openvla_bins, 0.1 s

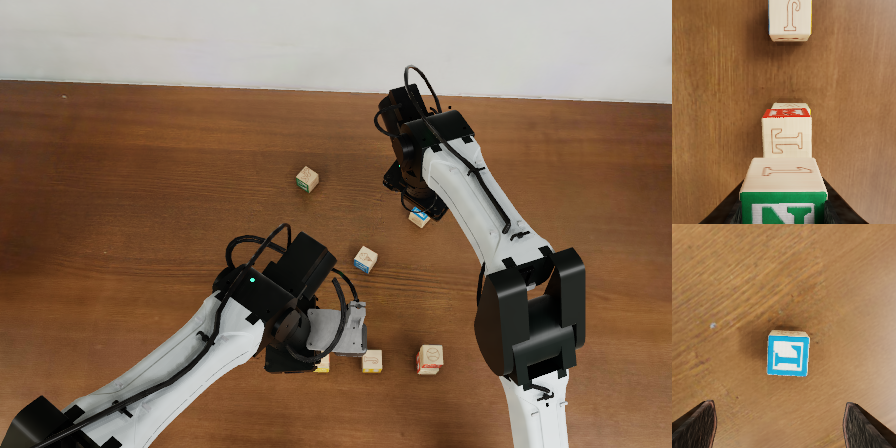R 142 -47 916, 15 21 96, 78 57 -25, 61. L -40 175 804, 22 41 89, 0 91 -42, 30. Camera 906, 1 -43 -90

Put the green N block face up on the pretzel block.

128 128 130 129 128 129 154 128 128 128 128 128 128 46
